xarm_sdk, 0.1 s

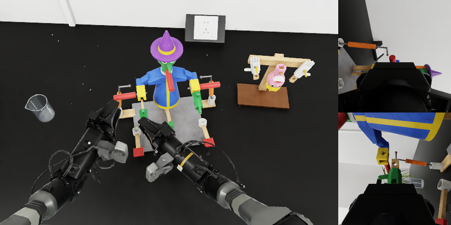R 479 44 145, 69 71 12, 12 5 -99, 26. L 510 118 178, 90 -44 0, 0 0 100, 31. Camera 135 -4 824, 49 -2 -87, -3 -100 1
right.set_servo_cartesian([478.9, 44.0, 145.3, -83.4, -2.9, -44.7])
right.set_gripper_position(253)
left.set_servo_cartesian([509.7, 118.1, 178.2, 90.1, -0.2, 64.1])
left.set_gripper_position(307)

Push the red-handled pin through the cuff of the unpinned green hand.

right.set_servo_cartesian([477.9, 44.1, 143.3, -83.6, -2.9, -44.7])
right.set_gripper_position(0)
left.set_servo_cartesian([514.6, 115.5, 177.7, 90.5, -0.1, 64.2])
left.set_gripper_position(302)
